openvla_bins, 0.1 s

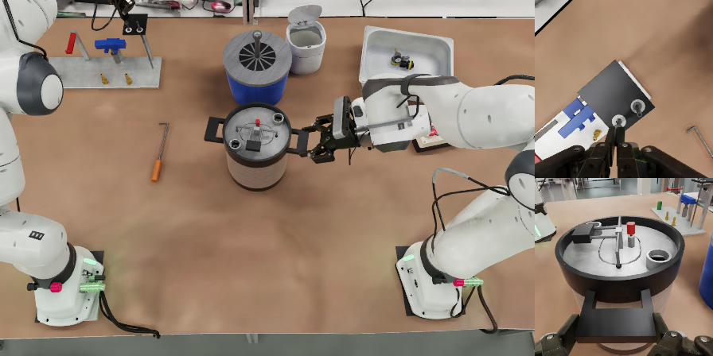R 100 -103 1221, -85 11 51, 14 -89 42, 77. L -437 -499 1295, -2 43 90, 78 57 -26, 6. Camera 1250, 2 -42 -91

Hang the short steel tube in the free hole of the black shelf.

128 128 128 128 128 128 109 128 129 130 128 128 128 0
